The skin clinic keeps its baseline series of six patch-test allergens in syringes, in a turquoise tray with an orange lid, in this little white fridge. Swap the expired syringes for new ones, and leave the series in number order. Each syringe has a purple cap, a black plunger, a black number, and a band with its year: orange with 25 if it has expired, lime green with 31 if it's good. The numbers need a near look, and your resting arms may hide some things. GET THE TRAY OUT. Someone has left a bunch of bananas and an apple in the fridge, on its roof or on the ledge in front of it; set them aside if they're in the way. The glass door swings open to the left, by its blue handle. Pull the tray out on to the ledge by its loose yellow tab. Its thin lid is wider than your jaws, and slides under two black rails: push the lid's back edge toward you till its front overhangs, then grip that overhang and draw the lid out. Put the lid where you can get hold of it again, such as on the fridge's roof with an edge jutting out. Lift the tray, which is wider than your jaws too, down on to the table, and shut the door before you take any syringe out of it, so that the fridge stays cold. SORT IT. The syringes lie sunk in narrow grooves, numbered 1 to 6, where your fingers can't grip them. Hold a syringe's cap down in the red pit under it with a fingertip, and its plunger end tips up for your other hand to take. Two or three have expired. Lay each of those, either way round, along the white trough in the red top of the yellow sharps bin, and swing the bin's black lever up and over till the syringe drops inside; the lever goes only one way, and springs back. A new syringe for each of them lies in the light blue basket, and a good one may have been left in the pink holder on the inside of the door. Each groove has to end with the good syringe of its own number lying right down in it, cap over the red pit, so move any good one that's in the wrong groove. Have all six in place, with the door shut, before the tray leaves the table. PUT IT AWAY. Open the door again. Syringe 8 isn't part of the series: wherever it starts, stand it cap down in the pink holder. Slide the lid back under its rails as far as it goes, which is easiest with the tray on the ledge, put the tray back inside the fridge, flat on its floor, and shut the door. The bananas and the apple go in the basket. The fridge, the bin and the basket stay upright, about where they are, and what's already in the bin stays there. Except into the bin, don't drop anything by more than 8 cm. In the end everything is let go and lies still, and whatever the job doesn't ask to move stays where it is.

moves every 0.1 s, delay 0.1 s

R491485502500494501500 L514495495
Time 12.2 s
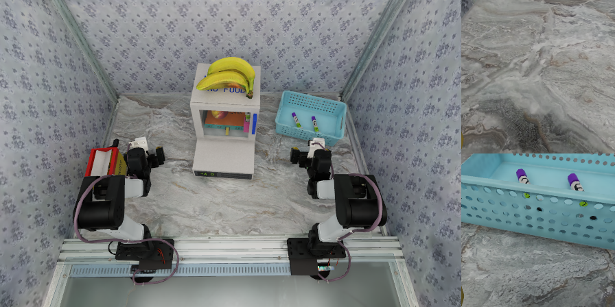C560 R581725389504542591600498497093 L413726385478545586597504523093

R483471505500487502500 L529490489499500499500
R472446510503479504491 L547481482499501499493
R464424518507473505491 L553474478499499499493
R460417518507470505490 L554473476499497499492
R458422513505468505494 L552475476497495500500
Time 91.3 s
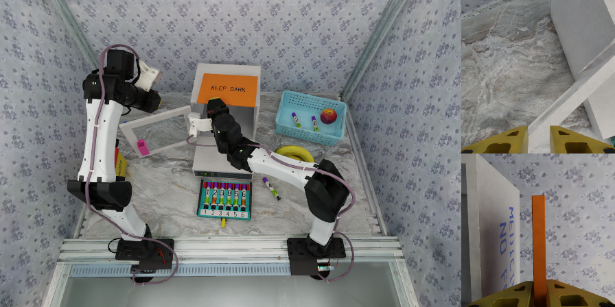C560 R484661397471503596497400502006 L434659392517582554593505463012

R488515507503497505495 L458519528498518497495
R491514503503498504495 L471525524500516496493
R493516502502498504495 L481528520502514496500
R495520501 L496534510501513495500
R495523501 L504534509503511495500
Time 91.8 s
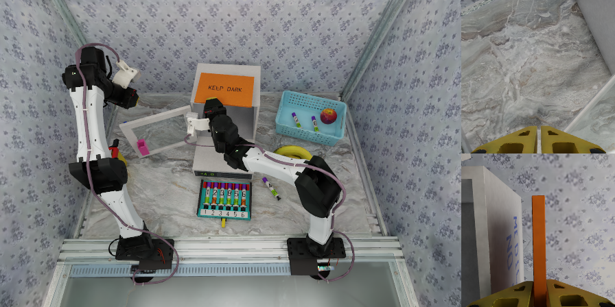C560 R483663399470499596500400499006 L417672399521586546590501457000

R495523501 L507521506507510496500
R495522501500498500495 L507504506511508496500
R495519501 L506489508513508497500
R495516500 L506484508512507496500
R495514500 L506486507510507496500
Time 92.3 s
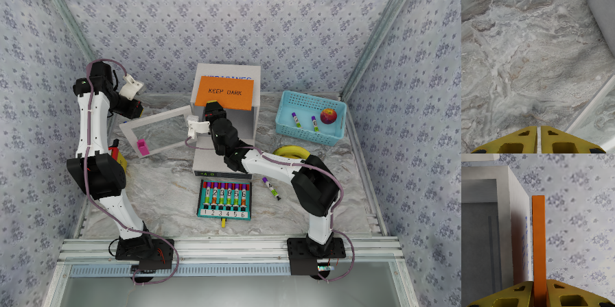C560 R483667399470499596500400499006 L418682399523587544589500454000

R495513500 L507488505508507496500
R495514500 L507490503507507496500
R495514500 L506490502507506496500
R495513500 L506491501506505496500
R497509500 L504492501504504496500
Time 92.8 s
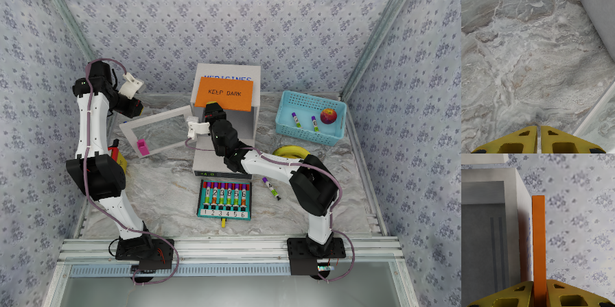C560 R482670399469500595500400500006 L418680400526584548587501451000

R498502500 L504495502502503497500
L503498501
L501499501
hold
hold
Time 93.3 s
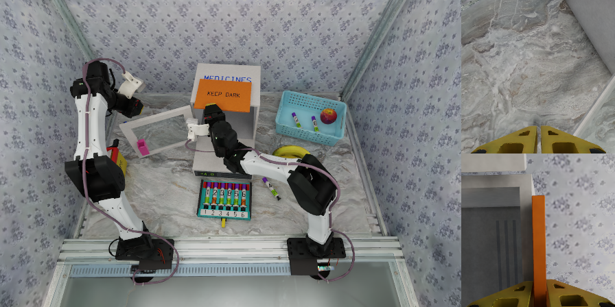C560 R481670399469500595500400499006 L419679400529582549586500449000

hold
L499504500
L499505499
L500506499
L500506499
L500506499
L500506499
L500505499
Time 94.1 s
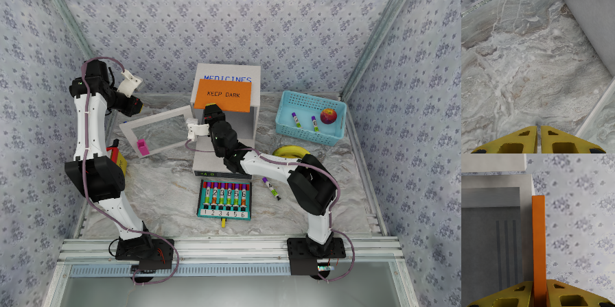C560 R481670399469500595500400499006 L419678400529582550586501449000

L500504499
L500502499
hold
hold
R500500500500500500540
R500500500500500500540
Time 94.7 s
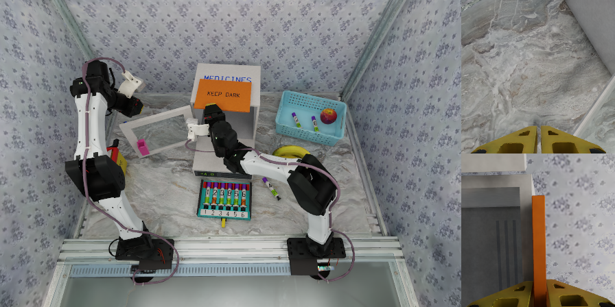C560 R481670399469499595500400499018 L419679400529582549586500449000

R500500500499500500540
R500501500499500500534
R500502500499500499527
R500502500499500499511
R502501496
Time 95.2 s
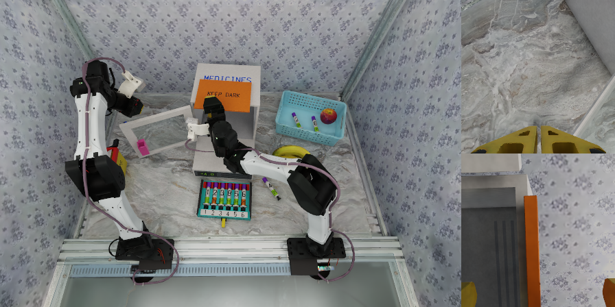C560 R481670399469499595501400499077 L419679400529582549586500449000

R503501491
R505502487
R507502483
R508496481 L502500491
R508487478501501503500 L505500483501501501500
R510482471502501504500 L510500467501502500500
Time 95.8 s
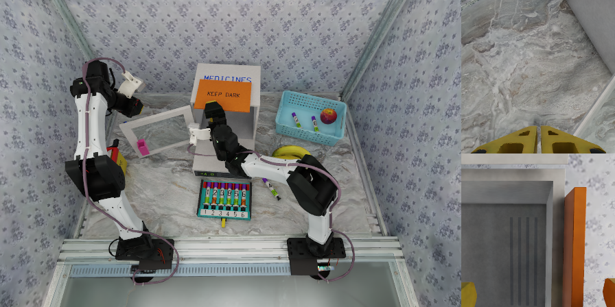C560 R483675397468503595497400502077 L420682399529584546586498449000

R513483465502502504500 L514492458504504501500
R517486458501502504500 L521483448507506501500
R519487454500502505500 L527482441508508501500
R533499453490504510490 L538486441507509500500
R547511455479506515490 L546489444507510499500
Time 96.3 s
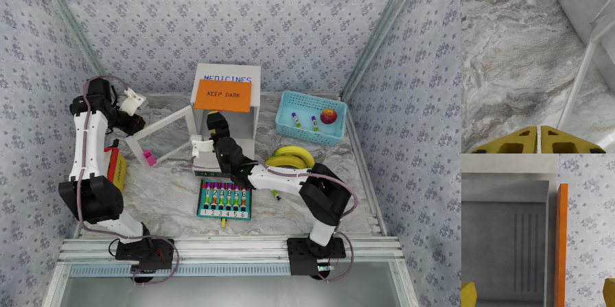C560 R488674381466506594500400506071 L429681375531584544584498445000

R561523459469509518481 L554491452507510498500
R568534460463511519486 L557494457507509496500
R567544461459514519483 L562493468508508494500
R566553462456516517489 L566492475510507491500
R563557464454518517484 L570490488512504489500
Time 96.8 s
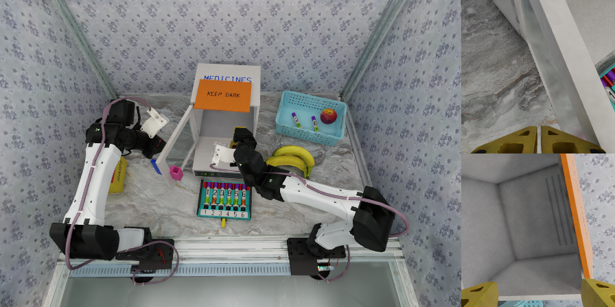C560 R511679368472535589529414543042 L454681359541580543574499432000

R562556464454520517489 L571489497513501488500
R558551466456522519486 L571489511515494487500
R553543468458524520491 L569490521516487487500
R549538473460526521487 L566493534517480485500
R544534476462527520491 L564496545518475484500
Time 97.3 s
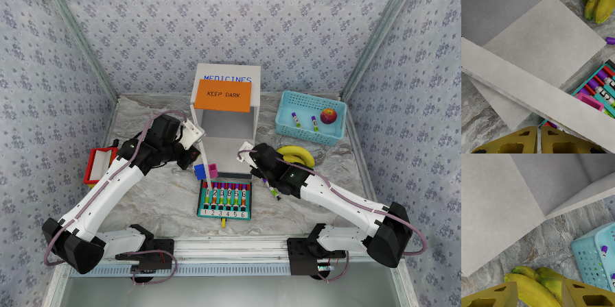C560 R532698362484572568561453564020 L483684359546573551575500433000

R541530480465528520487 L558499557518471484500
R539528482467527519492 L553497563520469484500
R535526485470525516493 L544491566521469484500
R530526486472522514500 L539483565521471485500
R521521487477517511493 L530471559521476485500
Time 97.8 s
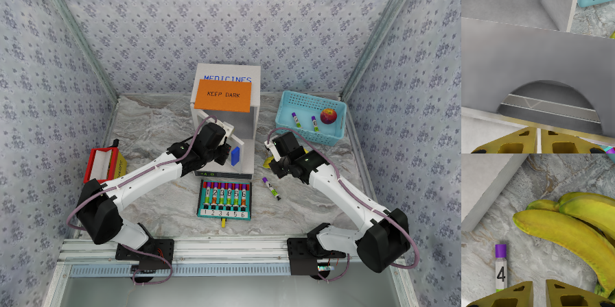C560 R549709361489589544588488546002 L500696377529566569591504458000

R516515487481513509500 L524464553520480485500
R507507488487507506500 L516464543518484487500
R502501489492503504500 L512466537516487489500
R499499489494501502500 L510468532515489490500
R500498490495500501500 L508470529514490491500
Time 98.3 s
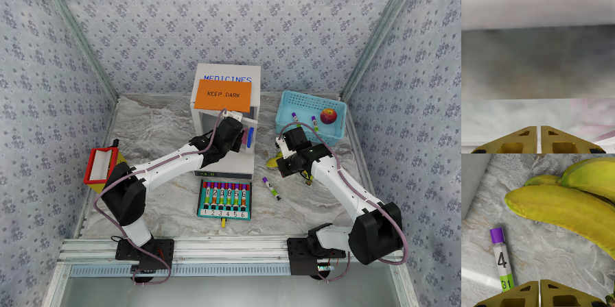C560 R552712360487592536592498539000 L505694389521558579596504471000

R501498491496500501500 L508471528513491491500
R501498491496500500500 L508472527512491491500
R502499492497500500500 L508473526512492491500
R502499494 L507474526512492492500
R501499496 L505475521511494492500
